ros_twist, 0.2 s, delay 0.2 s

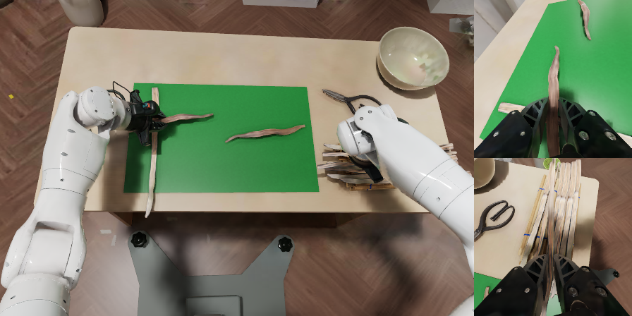R 468 -382 96, 13 -40 -91, -95 -30 0, 9. L 580 168 32, 34 -51 -79, -93 -30 -21, 15. Camera 150 11 890, 36 -7 -93, 3 -100 8

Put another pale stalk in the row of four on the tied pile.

right_twist: {linear: {x: 0.011, y: -0.025, z: -0.086}, angular: {x: -0.01, y: 0.01, z: -0.10}}
right_gripper: {position: 0.000}
left_twist: {linear: {x: 0.000, y: 0.000, z: 0.000}, angular: {x: 0.00, y: 0.00, z: 0.00}}
left_gripper: {position: 0.000}
